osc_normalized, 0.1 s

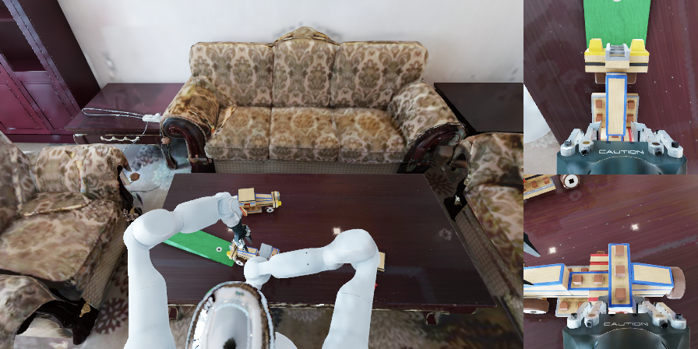R 481 -50 107, 48 -16 -86, -33 -94 -1, 31. L 550 50 144, -11 -31 -95, 95 -32 0, 43. Camera -81 -59 1262, 70 4 -71, 3 -100 -3

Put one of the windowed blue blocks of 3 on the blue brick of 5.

[-0.003, -0.001, -0.003, -0.001, 0.004, 0.000, 1.00, 0.000, 0.000, 0.000, 0.000, 0.000, 0.000, 0.14]
